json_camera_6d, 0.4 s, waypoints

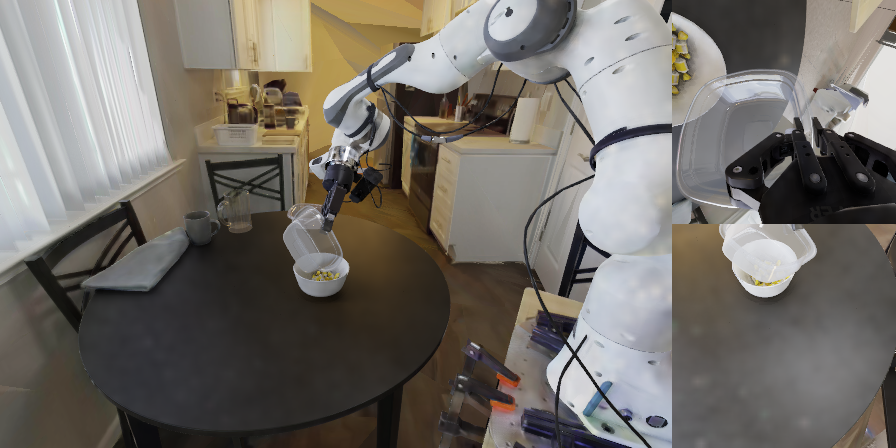R -24 9 800, -21 88 -43, 31 -35 -88, 18. Camera 578, 1 -91 -41
{"arm": {"position": [-0.024, 0.009, 0.800], "rotation": [0.925, 0.322, 0.200, 0.314, -0.353, -0.881], "gripper": 0.018}}

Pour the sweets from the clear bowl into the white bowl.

{"arm": {"position": [-0.037, 0.067, 0.726], "rotation": [0.956, -0.204, 0.210, 0.220, 0.030, -0.975], "gripper": 0.000}}
